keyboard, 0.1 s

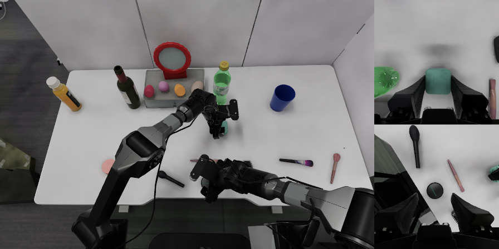R 43 784 165, -26 95 15, 52 1 86, 76. L 91 835 383, 31 95 0, -2 0 -100, 53. Camera 854, -4 90 43, 100 5 0

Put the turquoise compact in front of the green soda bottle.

R> x1 L> x2
